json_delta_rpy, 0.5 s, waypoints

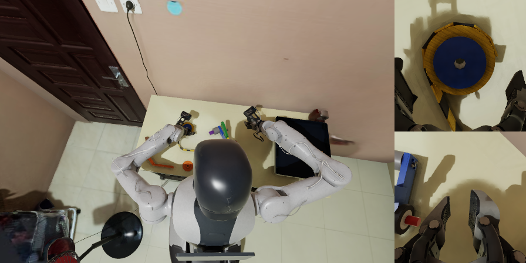R 484 -256 149, 53 42 -73, 60 -80 -3, 24. L 477 138 36, 42 -26 -87, -49 -87 2, 118. Camera 26 56 1227, 34 1 -94, -1 -100 -1

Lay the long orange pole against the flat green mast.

{"right": {"position": {"x": -28.0, "y": 55.2, "z": 57.7}, "rotation": {"roll": 0.8, "pitch": -0.5, "yaw": 4.8}}, "left": {"position": {"x": -10.3, "y": 5.8, "z": 41.7}, "rotation": {"roll": 1.4, "pitch": -5.7, "yaw": -10.2}}}
